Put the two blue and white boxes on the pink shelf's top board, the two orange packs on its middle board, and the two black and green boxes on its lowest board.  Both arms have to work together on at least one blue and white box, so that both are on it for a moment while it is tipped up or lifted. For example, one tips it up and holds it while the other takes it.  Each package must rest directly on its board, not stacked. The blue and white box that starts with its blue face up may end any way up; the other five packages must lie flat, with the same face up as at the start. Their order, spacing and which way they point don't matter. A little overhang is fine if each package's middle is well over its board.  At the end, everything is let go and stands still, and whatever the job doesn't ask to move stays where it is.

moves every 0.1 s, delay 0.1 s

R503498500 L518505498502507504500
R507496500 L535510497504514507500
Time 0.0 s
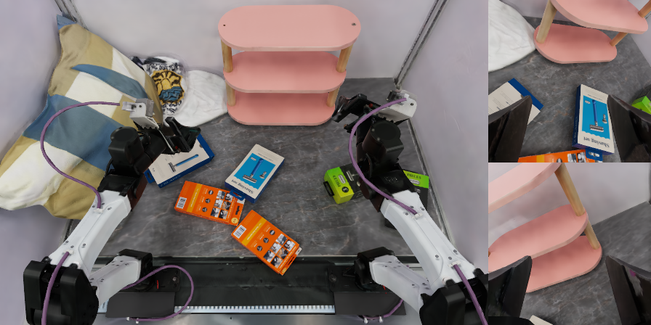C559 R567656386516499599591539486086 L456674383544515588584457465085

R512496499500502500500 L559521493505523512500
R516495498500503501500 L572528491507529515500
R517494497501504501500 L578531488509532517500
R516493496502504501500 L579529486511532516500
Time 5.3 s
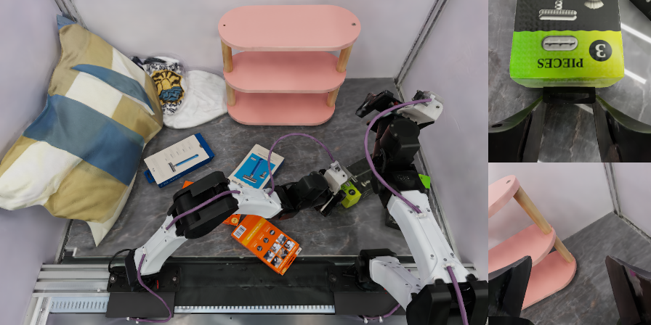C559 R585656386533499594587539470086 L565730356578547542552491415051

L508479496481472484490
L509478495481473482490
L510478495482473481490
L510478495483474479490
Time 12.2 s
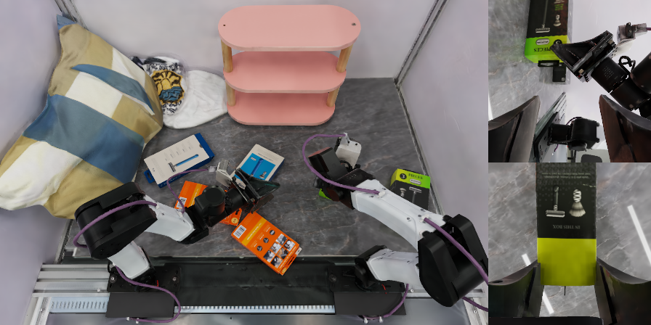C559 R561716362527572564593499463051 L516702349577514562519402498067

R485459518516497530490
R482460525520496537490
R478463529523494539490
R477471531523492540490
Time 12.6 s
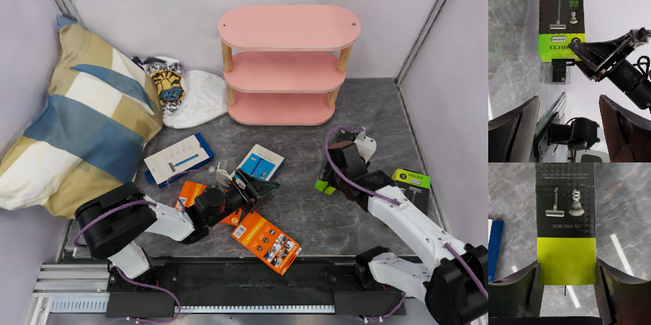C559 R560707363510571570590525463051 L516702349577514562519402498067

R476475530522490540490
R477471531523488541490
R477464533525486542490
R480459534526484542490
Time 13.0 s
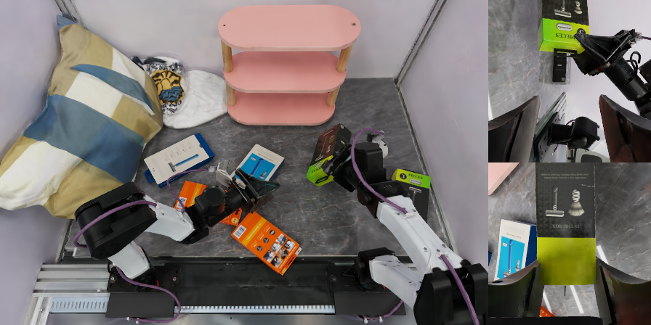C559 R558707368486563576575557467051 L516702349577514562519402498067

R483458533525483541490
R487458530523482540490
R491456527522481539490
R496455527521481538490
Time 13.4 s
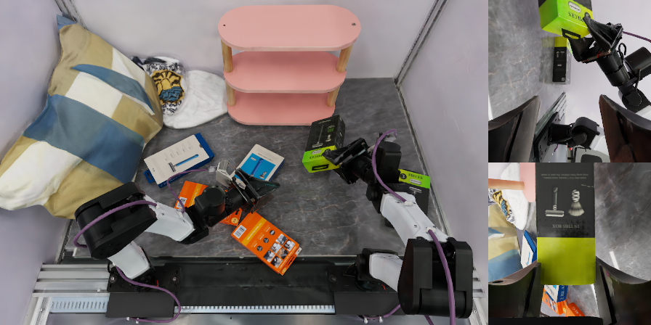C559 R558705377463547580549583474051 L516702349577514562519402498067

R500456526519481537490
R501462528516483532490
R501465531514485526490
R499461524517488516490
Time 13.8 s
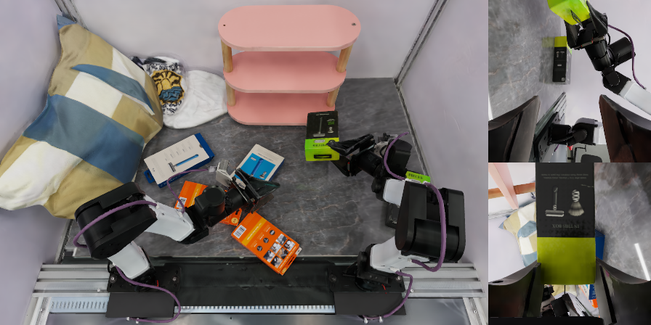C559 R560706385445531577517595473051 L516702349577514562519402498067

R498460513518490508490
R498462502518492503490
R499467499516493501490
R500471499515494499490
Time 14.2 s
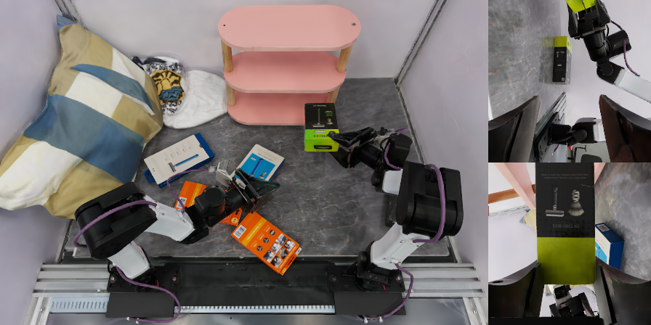C559 R560703390439523576506597476051 L516702349577514562519402498067

R501473499514495499490
R501475500513495498490
R499479500512496498490
R498483500510497498490
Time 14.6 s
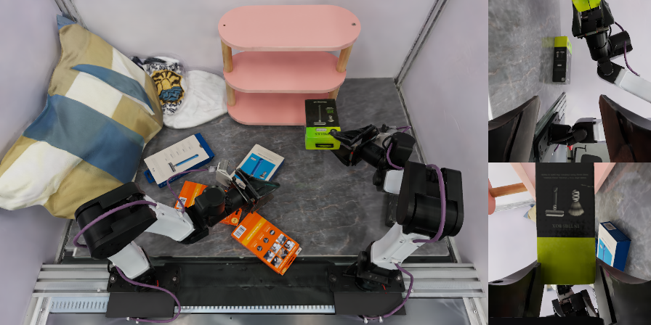C559 R560700390437518575506598482051 L516702349577514562519402498067

R499490499507498498490
R500496500503500499490
hold
R501503501
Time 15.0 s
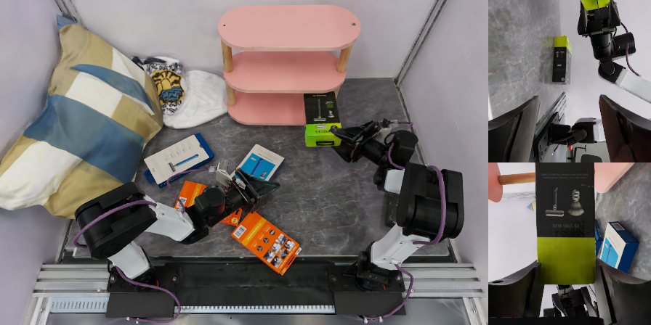C559 R560696390434512575507599490051 L516702349577514562519402498067

R501504501
R501504501
R501504501
R501504501
R501503501
R501503500
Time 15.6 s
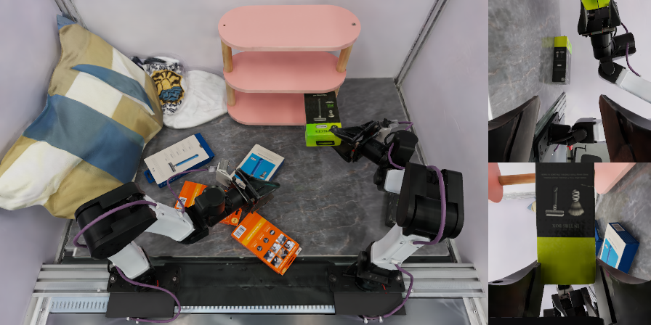C559 R560695390435512575508599491051 L516702349577514562519402498067

R500503499
R500503499
R499503499
R499503498
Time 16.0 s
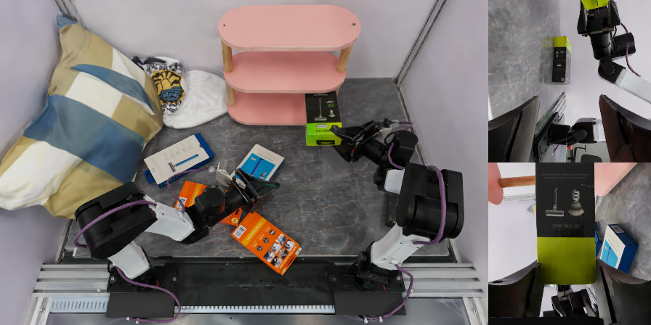C559 R560696390436512576508599490051 L516701349577514562519402497067

R499502498
R499502498
R499502498
R499502499
R500502499
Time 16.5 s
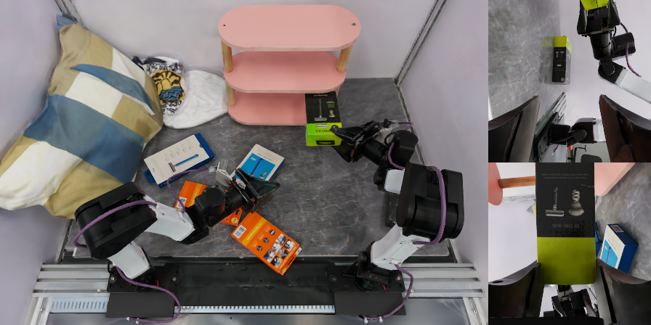C559 R560696390436513576508599490051 L516701349577514562519402497067

R497509512496500499490
R494517526492500499490
R492523539492500498490
R491526548494500498490
R490523548498500499490
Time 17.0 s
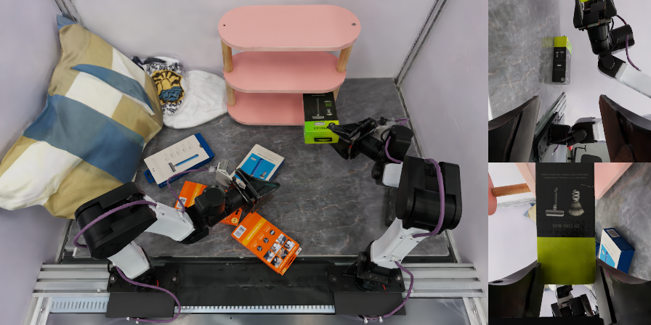C559 R559700396436518575508598484051 L516701349577514562519402497067

R490519547502500499490
R489513546505500500490
R487507546508500500490
R487504544510501501490
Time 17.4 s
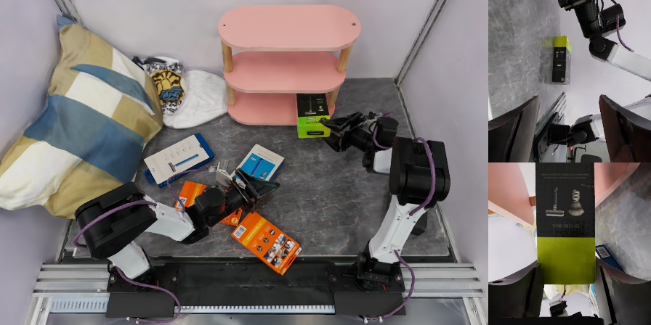C559 R556709408436521574509597479051 L516701349577513562519402497067

R487503542511501501490
R487504539510501501490
R487504537509500501490
R489504531508500501490
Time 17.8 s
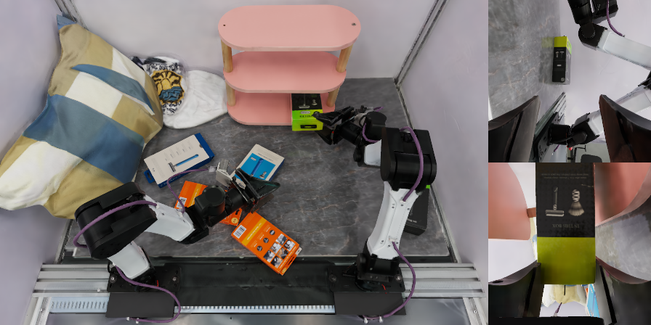C559 R552714418436518575508598483051 L516701349577513562519402497067

R491504525507500501490
R494507516506500501490
R496510511505500501490
R496511508503500501514
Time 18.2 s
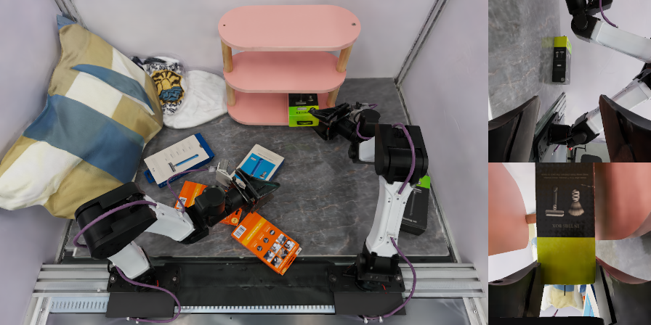C559 R551716424436515575508599488051 L516701349577513562519402497067

R496511507502500501507
R496515506500500501528
R496519506500500501518
R496516506500500501515
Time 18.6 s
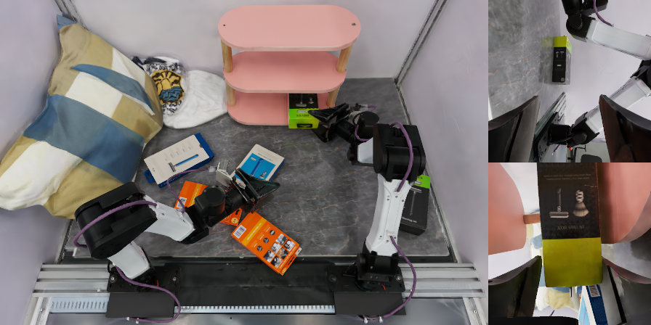C559 R551718424436514576508599489070 L516701349577513562519402497067

R496512505
R496507505
R496507505
R495508504
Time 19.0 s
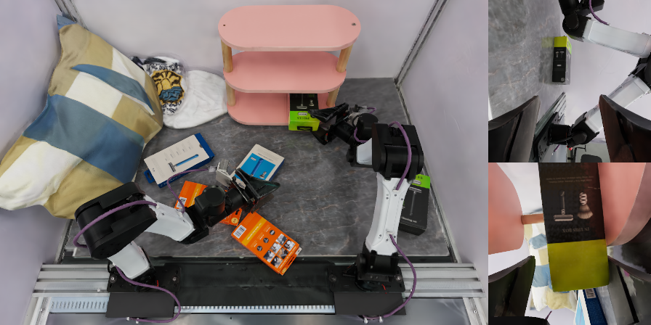C559 R551720424436512576508599491078 L516701349577513562519402497067

R495509504
R496509503
R497508501
R499505500
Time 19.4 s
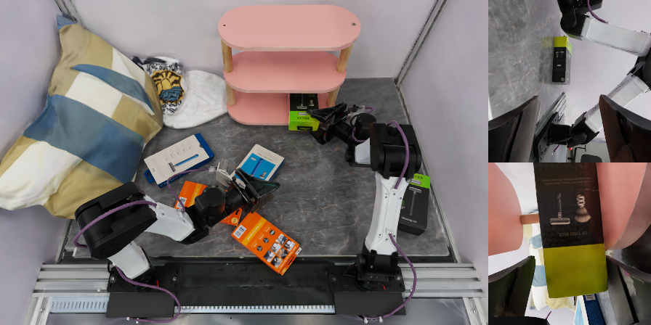C559 R550721425435512575508599490078 L516701349577513562519402497067

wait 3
R506500492500499499500 L500501500
R511499484501498499500 L500502500
R523500470500498500500 L498505500502501505500
R533501458498499500500 L497508499503502509500
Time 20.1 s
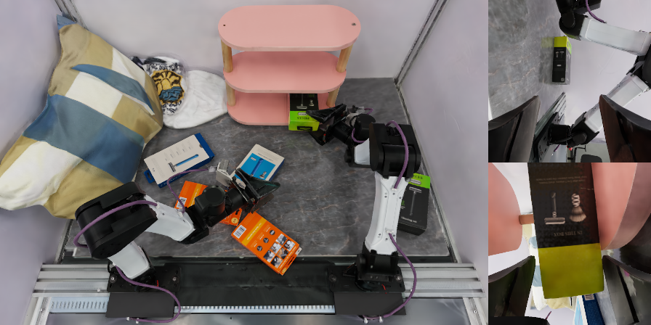C559 R550722424435512575508599491078 L516702349577513562519402497067

R542489466496502500500 L485514499510504521500
R544477481495506500500 L472518498517505531500
R535468494497506499500 L462517498521506537508
R527464498499505499500 L457522496522508541508
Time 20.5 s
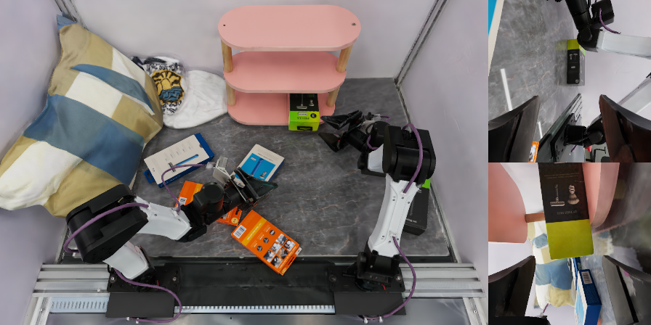C559 R562719418439513578506599488077 L512702351575518564533406488068

R522470497499504499500 L455534494519508545510
R521477496499505499500 L454543493517508548500
R521482495499505499500 L455544493516508548505
R520482494499505499500 L456539494516507548500
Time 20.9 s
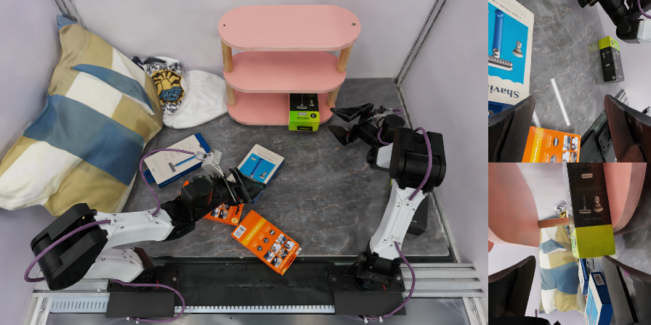C559 R567711419443513581506599489077 L502703352570528566560427467078

R518483493500504499500 L458533497516506547500
R516485491500503499500 L460526500517505546500
R514489491 L466520502517505544500
R512492490 L471518501516505542500
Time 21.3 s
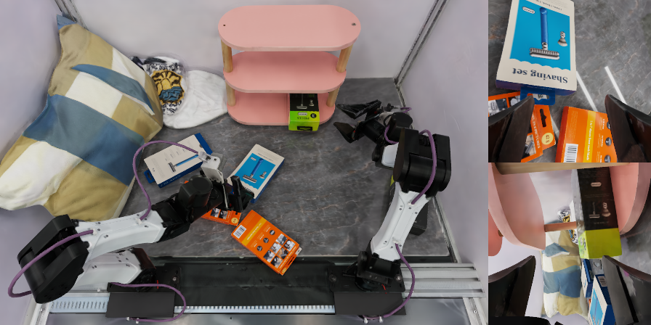C559 R572707419445512583506599490077 L492710352560542568580461454080

R509498491 L480519498512505536500
R507502491 L487520497509504529500
R505502491 L490517498505502521500
R504502491 L491513498503501514500
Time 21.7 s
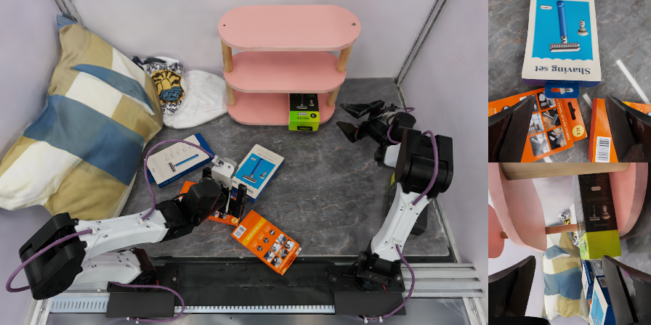C559 R573706419446512584506599489077 L489713352550550571584491447080

R504502491 L491506499502500508500
R504502491 L494503499501500505500
R504502491 L495503498500500504500
R504502491 L495503498500500504500
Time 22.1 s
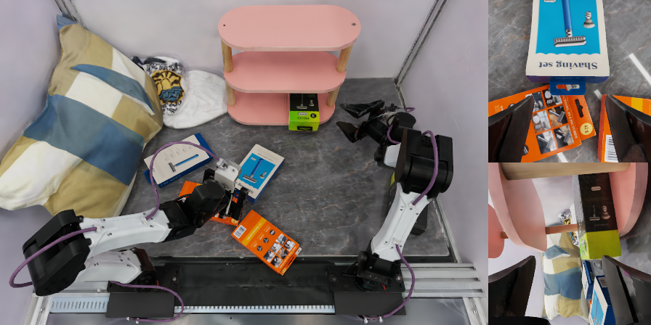C559 R573707419447512584506599489077 L487715352547552571584498446080

R504500492 L496503498500500503500
R502497495 L498501498
R499494497
R498494498
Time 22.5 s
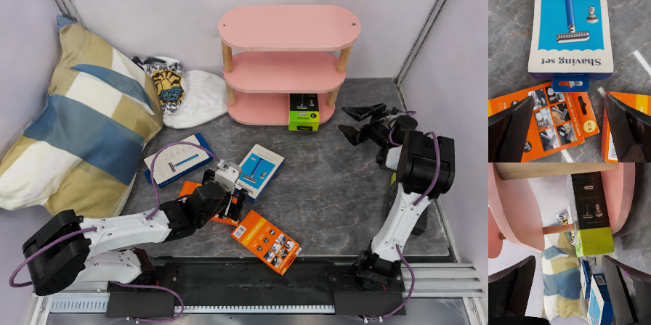C559 R575708417447514584506599488077 L486716352545553571584500446080

R498498499
R499501499
R499504500
R499503500
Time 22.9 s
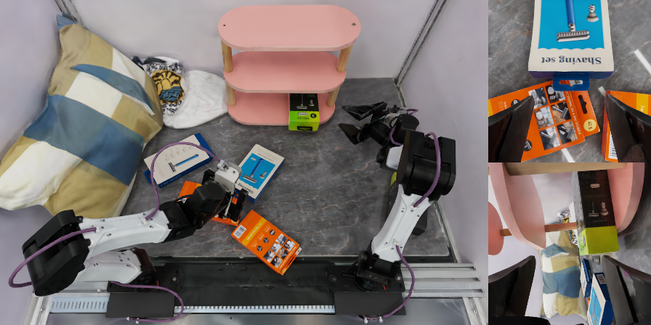C559 R575706417446513584507599489077 L486716352545553571584501446080

R500503500
R500502500
R500502501
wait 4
L506505505502501497500
L513510511504501495500
L514523513503501496500
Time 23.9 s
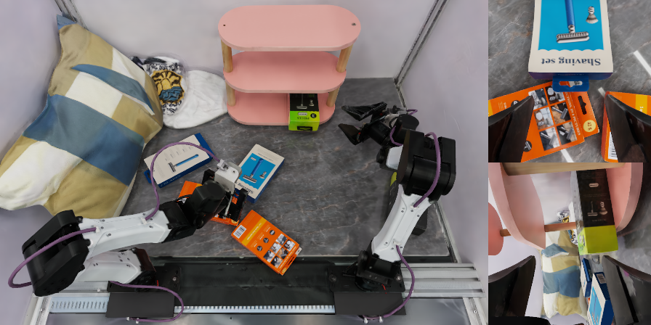C559 R575706417446513583507599489077 L487715352546552572584500446080

L509536513501501499500
L504534510499501501486
L502524509499501501486
L502512507500501500467
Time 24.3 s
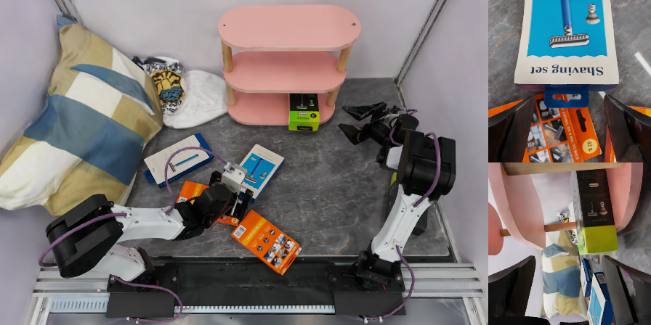C559 R575706417446513583507599489077 L490724356545552572584501446072

L501508504500502500477
L500507501499502501483
L500508499498503501500
L504506494496509503500
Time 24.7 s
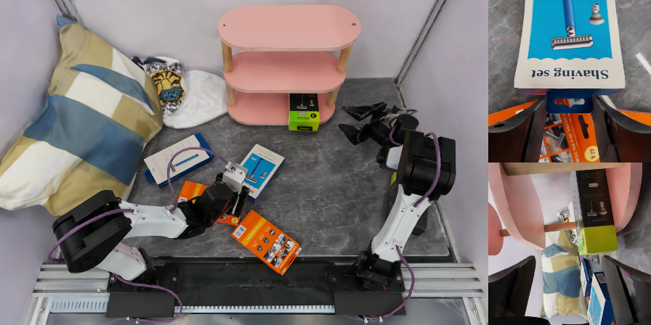C559 R575707417446513583507599489077 L490725357545552573584501446049

L508503490494515504500
L516500487494525504506
L524497484495532503500
L528497482496536501500
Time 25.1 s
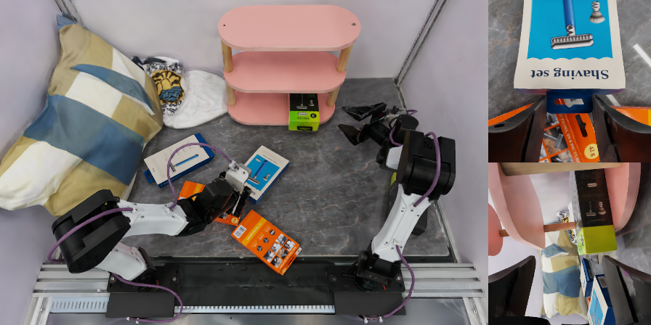C559 R575707417446513583507599488077 L492725356551555566578502438049

L532497481497538500500
L532497481492536496500
L531498482486533493500
L526496484478527489500
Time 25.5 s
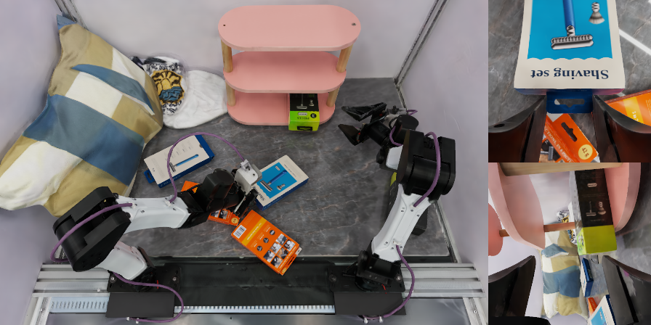C559 R575707417446513583507599488077 L500723354568557547557499418049

L522494484473522486500
L519493483469519485500
L517492483467517485500
L516493485465515484500
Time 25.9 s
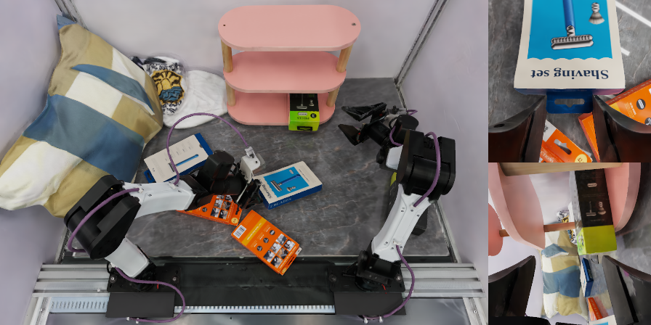C559 R575707417446513583507599488077 L506720355580555525542478412049

L514493487464513484500
L511494490463511484500
L509493493463510484500
L505493495462508484500
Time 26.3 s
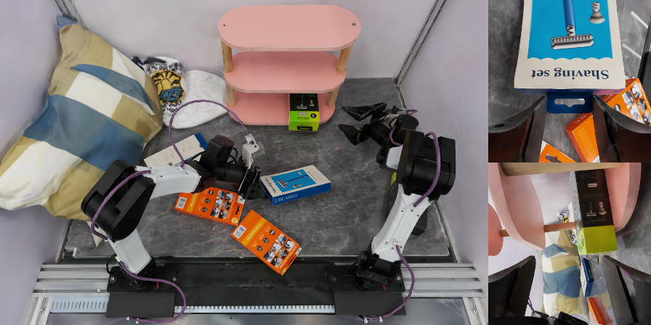C559 R575707417446513583506599488077 L510719356588548505532450419049

L502492497462506484500
L499492499462504484500
L498492502463503484500
L497492504464503485500
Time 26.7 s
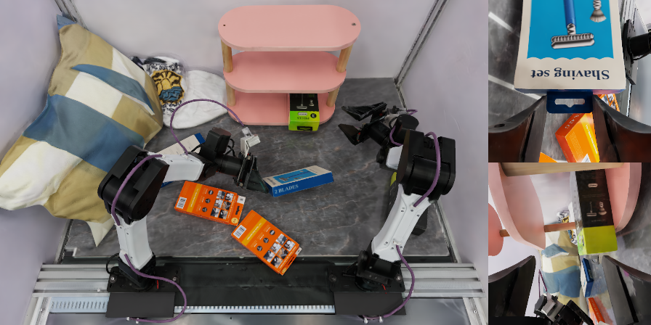C559 R575707417446513583506599489077 L511719359593536492524425439049

L496491506464503485500
L495492507466503487500
L494493507467503488500
L494494505471503490500
